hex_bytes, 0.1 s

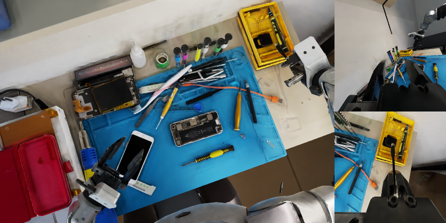R 299 790 245, -21 84 51, 84 -11 52, 5. L -73 703 49, 60 -15 78, 77 35 -53, 41. Camera 867, 0 99 17, 100 0 0

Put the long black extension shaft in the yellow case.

83A80D8267CA7F381DFFF800800800800800800830
